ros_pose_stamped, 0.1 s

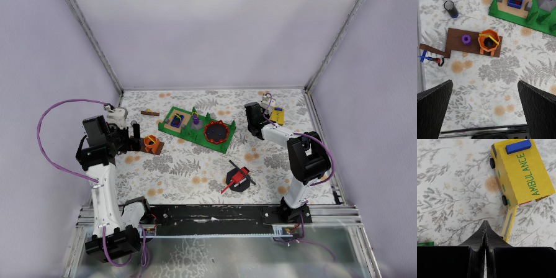R 444 -238 106, 75 -42 -51, -49 -87 0, 0. L 244 340 263, 76 -6 -64, -8 -100 0, 88. Camera -170 14 965, 51 2 -86, 0 -100 -2
right_pose: {position: {x: 0.4443, y: -0.2380, z: 0.1061}, orientation: {x: 0.841, y: -0.219, z: 0.480, w: 0.122}}
right_gripper: {position: 0.0000}
left_pose: {position: {x: 0.2437, y: 0.3398, z: 0.2634}, orientation: {x: 0.906, y: -0.038, z: 0.422, w: 0.017}}
left_gripper: {position: 0.0882}

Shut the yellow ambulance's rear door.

right_pose: {position: {x: 0.4436, y: -0.2377, z: 0.1013}, orientation: {x: 0.840, y: -0.220, z: 0.480, w: 0.124}}
left_pose: {position: {x: 0.2438, y: 0.3399, z: 0.2632}, orientation: {x: 0.906, y: -0.038, z: 0.422, w: 0.017}}
left_gripper: {position: 0.0892}
